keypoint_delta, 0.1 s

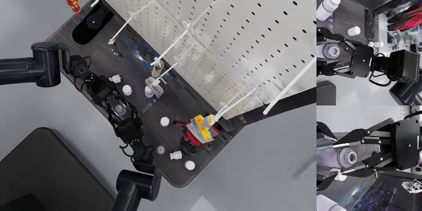R -119 1314 136, -41 46 79, 89 -1 46, 57. L -119 1263 137, 56 62 -56, -71 0 -70, 32. Camera 1401, 1 99 11, 100 -1 0

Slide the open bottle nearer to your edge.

R501500498502501500502501499 L500500500522500523477500478
